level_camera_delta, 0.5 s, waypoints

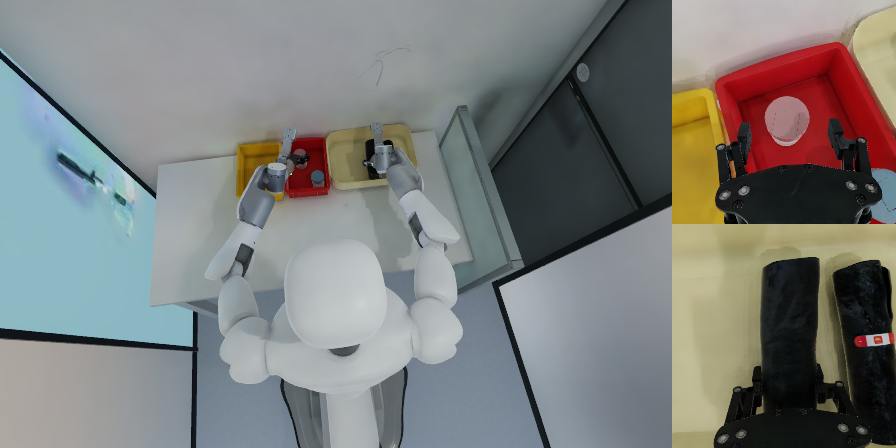R 134 1191 751, -5 87 50, 100 1 10, 44. L -167 1112 742, 16 62 77, 98 0 -20, 69. Camera 1242, -1 93 38, 100 1 0

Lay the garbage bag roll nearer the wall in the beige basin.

R502509501500500500456 L500500500500500500501
